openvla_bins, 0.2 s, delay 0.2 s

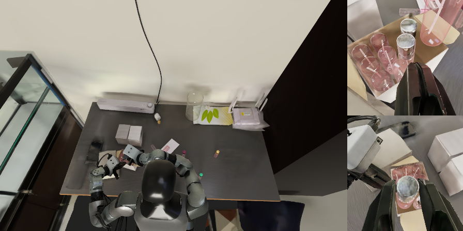R -238 211 959, -74 2 67, 44 -74 50, 22. L -277 272 1036, 66 -14 74, 62 67 -42, 0. Camera 1103, 1 -56 -83

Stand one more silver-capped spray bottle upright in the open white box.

128 134 136 128 128 128 35 128 128 128 128 128 128 0
